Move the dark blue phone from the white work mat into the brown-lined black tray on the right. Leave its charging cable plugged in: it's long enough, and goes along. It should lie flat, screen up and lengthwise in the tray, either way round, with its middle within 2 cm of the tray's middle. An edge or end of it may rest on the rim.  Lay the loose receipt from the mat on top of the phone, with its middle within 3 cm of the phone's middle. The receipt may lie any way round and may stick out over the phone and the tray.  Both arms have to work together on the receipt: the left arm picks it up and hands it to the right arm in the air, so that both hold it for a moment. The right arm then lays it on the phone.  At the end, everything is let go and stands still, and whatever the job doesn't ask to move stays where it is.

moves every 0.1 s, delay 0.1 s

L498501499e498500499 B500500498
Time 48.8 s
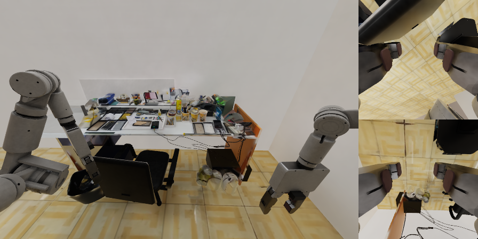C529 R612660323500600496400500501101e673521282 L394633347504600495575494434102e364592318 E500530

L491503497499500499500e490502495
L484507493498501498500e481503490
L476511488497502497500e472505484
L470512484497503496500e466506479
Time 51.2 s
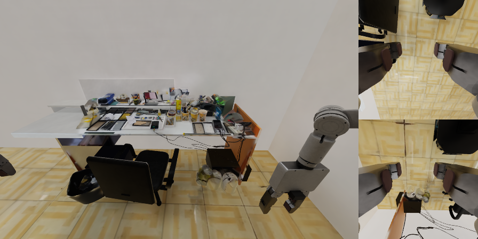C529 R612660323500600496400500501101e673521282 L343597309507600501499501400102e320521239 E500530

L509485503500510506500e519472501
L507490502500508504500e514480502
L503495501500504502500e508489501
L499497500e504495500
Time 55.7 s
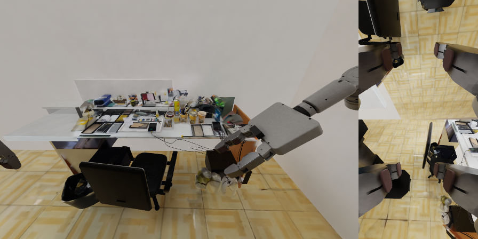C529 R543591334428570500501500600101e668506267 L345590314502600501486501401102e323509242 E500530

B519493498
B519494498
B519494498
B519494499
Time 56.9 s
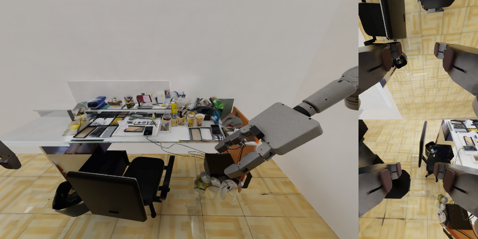C529 R543592337428570499499500600101e669507271 L346591314502600501487501401102e325510243 E500530

B519493498
B519493498
B519493498
B519494499
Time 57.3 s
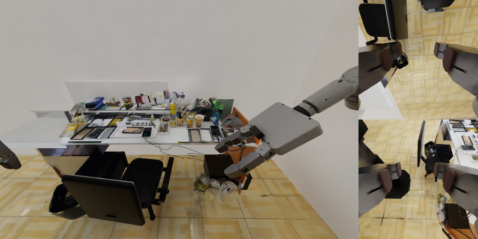C529 R542589336428570500500500600101e668504270 L345588316502600501486501401102e323507244 E500530

B519494499
B519494498
B519494498
B520494498
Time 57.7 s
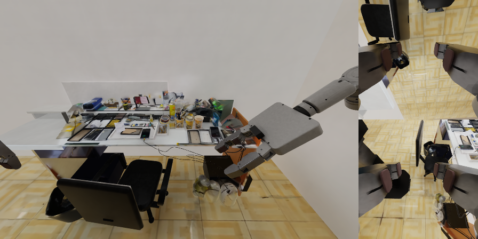C529 R544592335428570499499500600101e671507270 L347591311502600501488501401102e327510239 E500530

B520494498
B520493498
B519493499
B519493499
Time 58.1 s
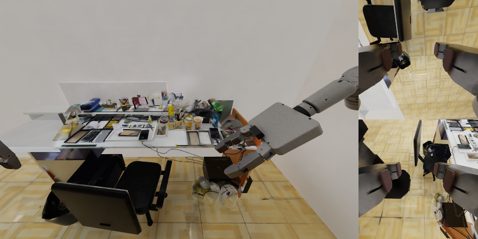C529 R545593335428570499499500600101e671508269 L347592313502600501487501401102e326511241 E500530

B519494499
B519494498
B519494498
B519494498
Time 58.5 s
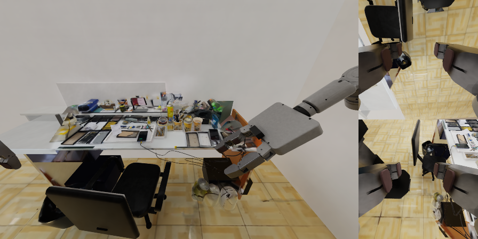C529 R540593338428570499499500600101e666508272 L342591315502600501487501401102e322510243 E500530

B519493498
B519493498
B519493499
B520494499
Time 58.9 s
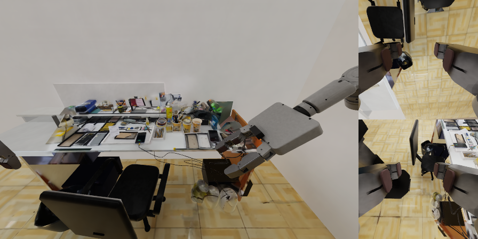C529 R543594333428570499499500600101e669509268 L345592310502600501487501401102e325511239 E500530

B520494498
B520494498
B519494498
B519494498
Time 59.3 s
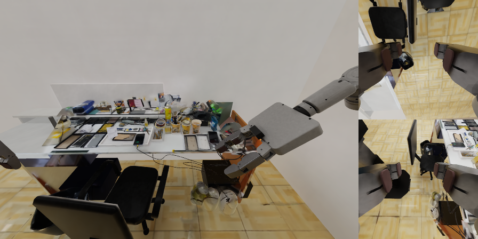C529 R545593336428570499499500600101e671508271 L348592313502600501487501401102e327511241 E500530

B519494499
B519493499
B519493498
B519493498
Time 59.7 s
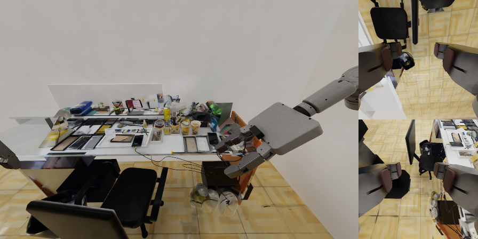C529 R546593338428570499499500600101e672508272 L348591316502600501487501401102e327510244 E500530

B519494498
B520494498
B520494499
B520494499
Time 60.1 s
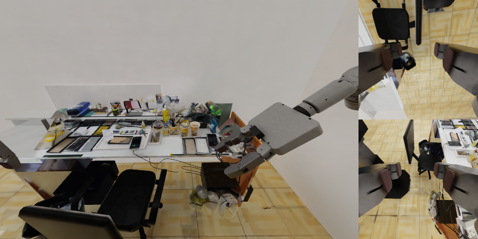C529 R543591336428570499499500600101e669506270 L345589313502600501487501401102e325508241 E500530

B519493498
B519493498
B519493498
B519494498
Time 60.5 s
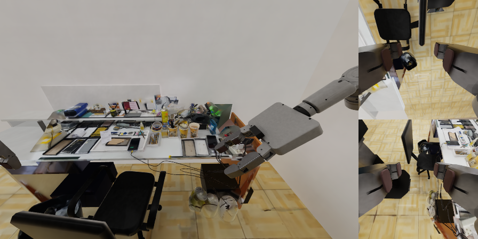C529 R544591337428570499499500600101e670506272 L347590315502600501487501401102e326509243 E500530

B519494498
B519494499
B519494498
B520494499
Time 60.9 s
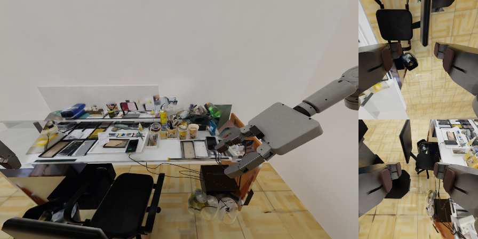C529 R542590337428570499499500600101e668505271 L344589314502600501487501401102e323508242 E500530

B520494498
B520494498
B519493498
B519493498
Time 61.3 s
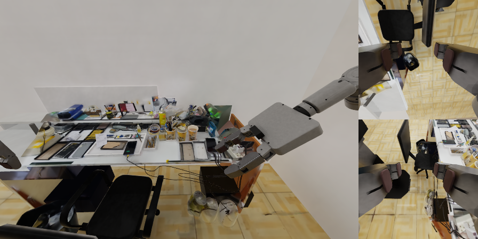C529 R541592335428570499499500600101e667507269 L344590313502600501487501401102e323509241 E500530

B519493499
B519494499
B519494498
B519494498
